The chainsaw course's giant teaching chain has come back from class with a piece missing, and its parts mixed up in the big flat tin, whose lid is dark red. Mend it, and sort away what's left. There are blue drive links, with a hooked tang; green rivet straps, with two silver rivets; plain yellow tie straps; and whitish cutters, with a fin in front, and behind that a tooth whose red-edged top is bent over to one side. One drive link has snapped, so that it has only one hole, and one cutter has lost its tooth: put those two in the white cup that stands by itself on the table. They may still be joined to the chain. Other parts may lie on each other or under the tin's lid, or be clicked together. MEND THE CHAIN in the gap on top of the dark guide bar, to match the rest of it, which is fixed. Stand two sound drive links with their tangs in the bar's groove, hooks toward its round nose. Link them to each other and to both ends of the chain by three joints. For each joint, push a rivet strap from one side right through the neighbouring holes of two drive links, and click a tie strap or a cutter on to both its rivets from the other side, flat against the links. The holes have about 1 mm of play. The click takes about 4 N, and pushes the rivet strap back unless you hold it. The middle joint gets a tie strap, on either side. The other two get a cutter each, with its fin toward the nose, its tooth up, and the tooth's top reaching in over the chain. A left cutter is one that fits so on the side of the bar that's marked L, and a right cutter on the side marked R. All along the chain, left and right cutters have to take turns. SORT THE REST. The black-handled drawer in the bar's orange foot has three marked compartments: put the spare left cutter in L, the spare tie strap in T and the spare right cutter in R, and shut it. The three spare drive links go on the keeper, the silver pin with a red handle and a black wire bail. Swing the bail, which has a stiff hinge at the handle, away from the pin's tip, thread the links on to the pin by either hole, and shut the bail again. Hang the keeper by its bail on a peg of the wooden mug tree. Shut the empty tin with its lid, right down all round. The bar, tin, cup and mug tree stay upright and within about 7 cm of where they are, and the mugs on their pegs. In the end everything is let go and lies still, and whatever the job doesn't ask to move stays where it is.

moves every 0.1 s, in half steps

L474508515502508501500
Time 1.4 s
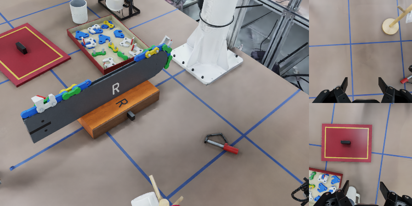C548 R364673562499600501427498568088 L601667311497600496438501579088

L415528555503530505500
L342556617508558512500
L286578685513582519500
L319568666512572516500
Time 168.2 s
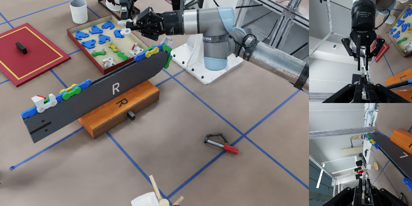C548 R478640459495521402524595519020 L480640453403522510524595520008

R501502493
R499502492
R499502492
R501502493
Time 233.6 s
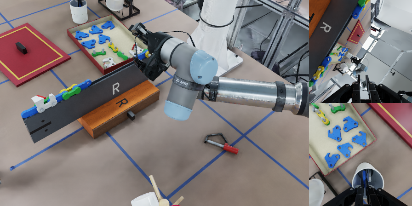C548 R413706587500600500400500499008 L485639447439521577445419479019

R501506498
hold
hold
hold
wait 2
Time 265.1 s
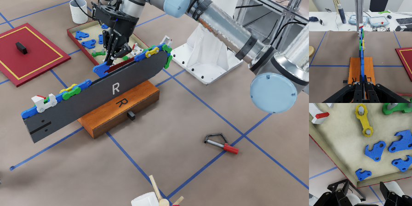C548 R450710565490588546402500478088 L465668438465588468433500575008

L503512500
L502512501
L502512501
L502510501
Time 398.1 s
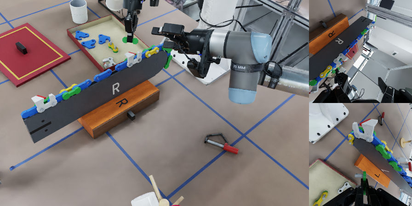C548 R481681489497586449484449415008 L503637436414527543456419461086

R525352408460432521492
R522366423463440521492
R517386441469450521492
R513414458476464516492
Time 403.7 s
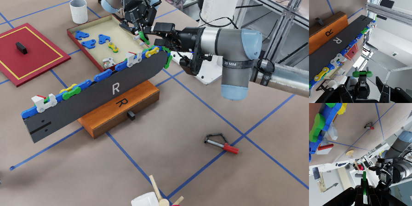C548 R495640437530527409584447512008 L497638439413527541456419461076

L490506505
L490504505
L490504505
L492504503
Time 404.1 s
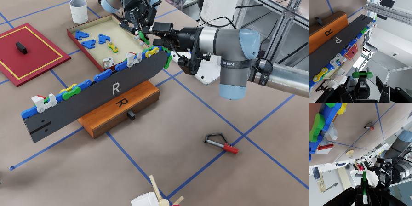C548 R495640437530527408584447512008 L496638440413527541456419461076

L492504503
L492504503
L492504503
L492504503
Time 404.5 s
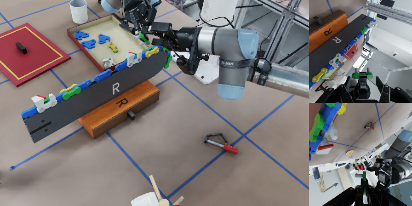C548 R495640437530527408584447512008 L495639440413527541456419461076

L492504503
L492504503
L492504503
L493504502
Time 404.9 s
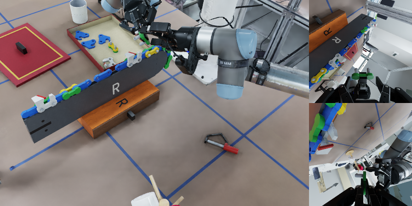C548 R495640437530527409584447512008 L494639441413527541456419461076

L496504502
L496504502
L497504500500500500460
L497502500500500500460
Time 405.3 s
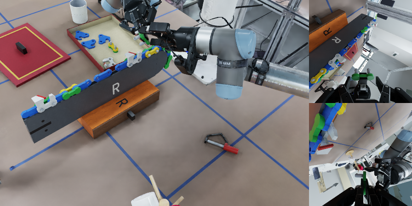C548 R495640437530527408584447512008 L494639441413528541456419461076

L500502500500500500460
hold
L500500500500500500460
L500500500500500500460
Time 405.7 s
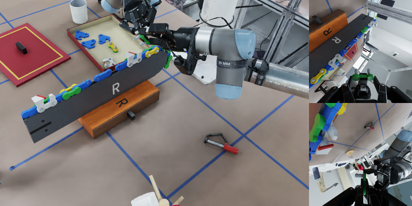C548 R495640437530527409584447512008 L493639441413528541456419461064

L500500500500500500460
hold
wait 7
R500500500500500500514
R500500500500500500510
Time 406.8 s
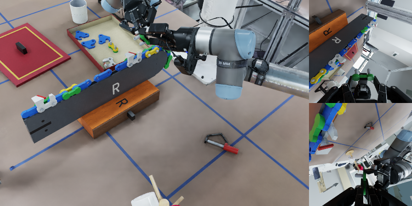C548 R495640437530527409584447512008 L493639441413528541456419461064

R500500500500500500511
R500500500500500500510
R500500500500500500507
hold
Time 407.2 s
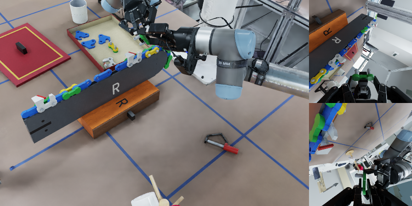C548 R495640437530527408584447512019 L493639441413528541456419461064

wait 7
R498498509
R493494518
R490492526
R489490531
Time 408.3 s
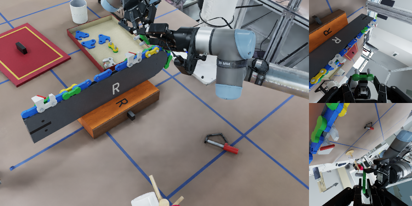C548 R495640439530527408584447512019 L493639441413528541456419461064

R488490535
R488490535
R485500535508504497500 L494506498492504503490
R484512534516506490500 L490512494482508505490
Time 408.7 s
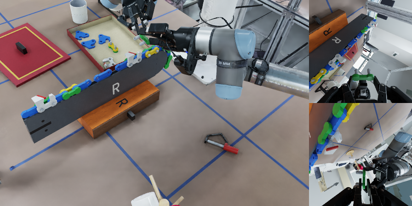C548 R493639443530528409584447511019 L493640441413528541456419462064

R482524532524510484500 L484518491474514509490
R485522524522510484500 L485514490478512507490
R485526524523512483500 L484516488474514509490
R485528524526512483500 L484518488472514510490
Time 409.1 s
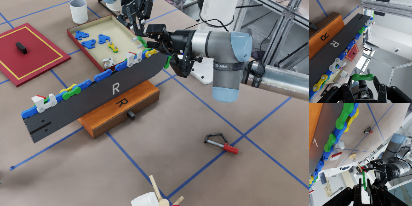C548 R492642446528534410581441503019 L492642440415529543457414473064

R482530527528514480500 L482522487468516512490
R484524521523510483500 L485518490474512509490
R483526522526512483540 L484518488474514509490
R483528525526512483540 L482520487471514509490
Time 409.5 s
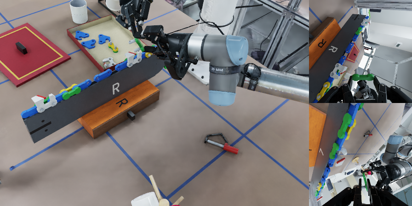C548 R490645449527542413576435492019 L490644439416531544459410486064

R482532527528514480540 L481522486470516511490
R486526522523512483540 L484518488474514509490
R485526524524514484540 L484518488472514510490
R485528524526516483532 L482518487472516510490
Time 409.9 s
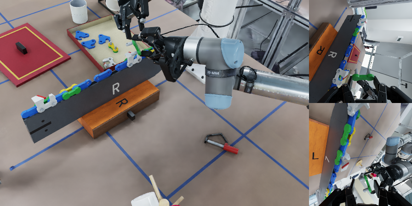C548 R488648452526548416571431482058 L488646438417533546462408497064

R482530527529518482518 L479520487468516512490
R484526521523514486517 L484516488475514510490
R485526524524516484512 L484518488472514510490
R483528525524518484500 L482520487472516510490
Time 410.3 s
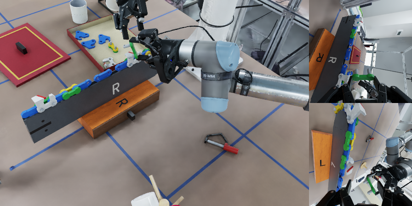C548 R486652455523556420564429469076 L486649436419535547467407512064

R482530527526520483500 L479522487471518512490
R486524522520516486500 L484518488475514510490
R485526524523518486500 L484518488474516512490
R483528525524520484500 L482518487474518512490
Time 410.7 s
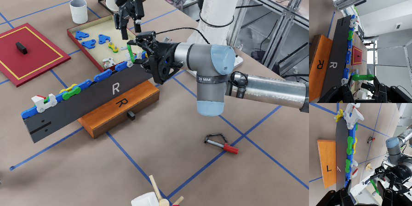C548 R484655457521562424556429458076 L484651435421537549472407525064

R482532527527522484500 L479520487470520513490
R484526521522518487500 L484516488475516510490
R485526524523518486500 L484518488475516510490
R483528525525520487500 L484518488474516512490
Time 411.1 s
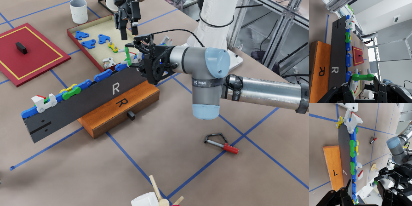C548 R483659460520568429548431446076 L482654434423539550478409537064

R482530527527522484500 L481520486473518513490
R486524522522518487500 L484516488477516512490
R485526524522520487500 L484518488475516513490
R483528525523522488500 L482520487474518512490
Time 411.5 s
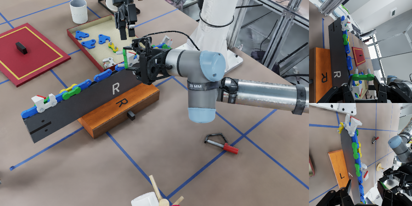C548 R481662463518574435539434436076 L480656433424540551486413547064

R482532527525526487500 L479522487471520515490
R486524522522520490500 L484516488477516512490
R485526524522522490500 L484518488475518513490
R483528525523524488500 L482518487475518513490
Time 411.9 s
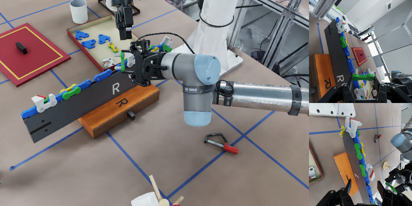C548 R479665466516579441530439427076 L478659431426542553494418557064

R482530527526526488500 L481520486473520513490
R487524521519522490500 L484516488477516512490
R487526521521524491500 L484518488477518512490
R487528521521524491500 L481518489475520513490
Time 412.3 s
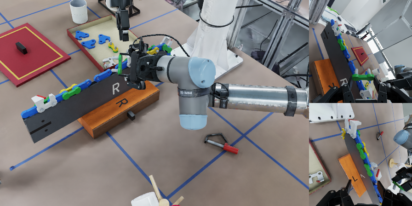C548 R477669469514584447519445419076 L476661430428544554503424565064

R485532524524528491500 L479520487474522515490
R487526518519522493500 L484516488478518513490
R486528519519524493500 L484518488477518514490
R486530519521526494500 L482518487475520513490
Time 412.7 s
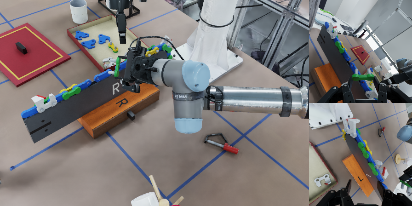C548 R476672471512587452510451413076 L474663429430545555511431571064

R486534522524530494500 L481520486474522515490
R487528518520524496500 L484516488478518513490
R489532519520526496500 L484518488478518513490
R487534521520528496500 L482518487477520514490
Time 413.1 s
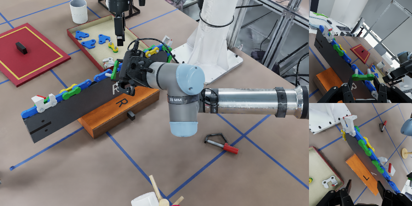C548 R474676473508591459498459409076 L472666428432547556522440577064

R486538522522530496500 L481520486474522515490
R490532518518524497500 L484516488478518513490
R490532521518526497500 L484518488478520513490
R490534521521528497500 L482518487477520514490
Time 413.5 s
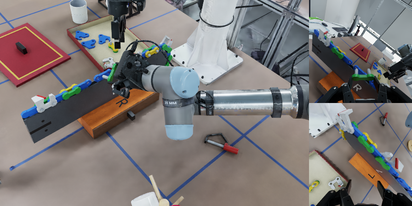C548 R472680476505594466487467407076 L470668427434549557532449580064

R487536524521532497500 L481520486476522516490
R490530521518526497500 L484516488480518514490
R490532521520528499500 L482518487480520514490
R489534522520528499500 L482518487478522516490
